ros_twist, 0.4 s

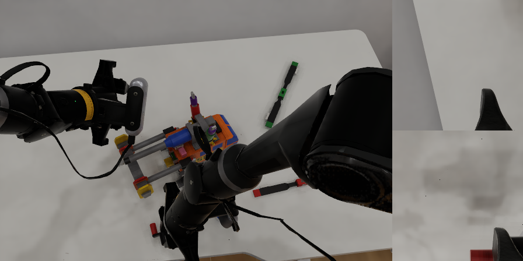R 192 54 51, -6 34 -94, -98 -19 -1, 23. L 415 105 185, 54 -47 -70, -69 23 -68, 35. Camera 19 24 718, 51 -6 -86, -11 -99 0

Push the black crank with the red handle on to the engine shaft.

right_twist: {linear: {x: 0.026, y: -0.039, z: 0.086}, angular: {x: 0.16, y: 0.10, z: 0.06}}
right_gripper: {position: 0.012}
left_twist: {linear: {x: -0.045, y: -0.063, z: 0.010}, angular: {x: 0.02, y: -0.25, z: -0.61}}
left_gripper: {position: 0.034}
